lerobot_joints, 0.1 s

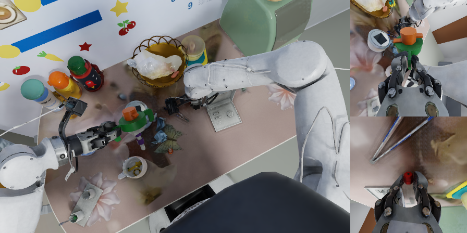R joints 13 -56 -48 -82 -12 -21 43, 422 -248 14, 0 0 -100, 97 -25 0, 25. L joints 33 -44 -44 -97 -18 -10 -69, 408 63 293, -3 -84 -54, -66 -39 64, 9. Camera 213 -20 914, 22 -14 -97, -54 -84 0
{"right_j1.pos": 12.7, "right_j2.pos": -56.3, "right_j3.pos": -48.1, "right_j4.pos": -82.4, "right_j5.pos": -11.9, "right_j6.pos": -21.2, "right_j7.pos": 43.1, "right_grip.pos": 20, "left_j1.pos": 33.2, "left_j2.pos": -44.4, "left_j3.pos": -44.0, "left_j4.pos": -97.2, "left_j5.pos": -18.4, "left_j6.pos": -9.8, "left_j7.pos": -69.0, "left_grip.pos": 7}

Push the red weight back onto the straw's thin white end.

{"right_j1.pos": 12.7, "right_j2.pos": -56.4, "right_j3.pos": -48.0, "right_j4.pos": -82.1, "right_j5.pos": -11.8, "right_j6.pos": -21.6, "right_j7.pos": 43.0, "right_grip.pos": 0, "left_j1.pos": 33.2, "left_j2.pos": -44.4, "left_j3.pos": -44.0, "left_j4.pos": -97.2, "left_j5.pos": -18.4, "left_j6.pos": -9.8, "left_j7.pos": -69.0, "left_grip.pos": 0}
